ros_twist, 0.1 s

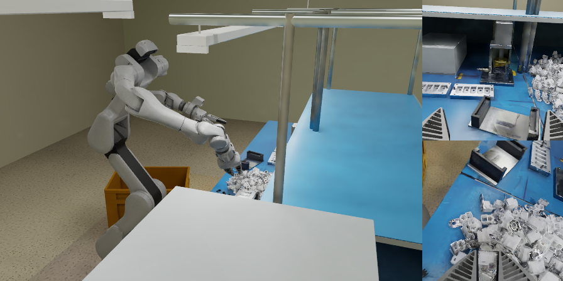R 542 -116 100, 6 64 -76, 93 24 28, 23. L 337 260 199, 93 0 -36, 1 -100 2, 119. Camera 993 -1658 848, -33 88 -34, 94 35 0

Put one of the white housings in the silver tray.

right_twist: {linear: {x: 0.019, y: -0.024, z: 0.011}, angular: {x: -0.20, y: -0.52, z: 0.52}}
right_gripper: {position: 0.016}
left_twist: {linear: {x: 0.000, y: 0.000, z: 0.000}, angular: {x: 0.00, y: 0.00, z: 0.00}}
left_gripper: {position: 0.119}
